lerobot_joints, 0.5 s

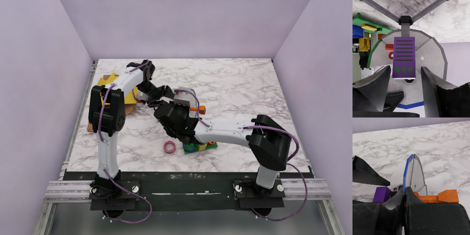R joints 63 107 70 5 74 30, 336 9 184, 96 -23 -16, -23 -97 2, 3. L joints -16 126 102 -65 40 -89, 370 58 118, -17 -63 -76, 96 -29 2, 48. Camera -107 49 848, 48 -1 -88, -1 -100 0
{"right_j1.pos": 63.3, "right_j2.pos": 106.8, "right_j3.pos": 70.4, "right_j4.pos": 4.8, "right_j5.pos": 74.3, "right_j6.pos": 30.1, "right_grip.pos": 4, "left_j1.pos": -16.3, "left_j2.pos": 125.6, "left_j3.pos": 101.7, "left_j4.pos": -65.5, "left_j5.pos": 40.3, "left_j6.pos": -88.6, "left_grip.pos": 56}

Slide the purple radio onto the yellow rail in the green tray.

{"right_j1.pos": 63.2, "right_j2.pos": 106.8, "right_j3.pos": 70.4, "right_j4.pos": 4.8, "right_j5.pos": 74.3, "right_j6.pos": 30.0, "right_grip.pos": 0, "left_j1.pos": -16.3, "left_j2.pos": 125.6, "left_j3.pos": 101.6, "left_j4.pos": -65.3, "left_j5.pos": 40.3, "left_j6.pos": -88.6, "left_grip.pos": 0}
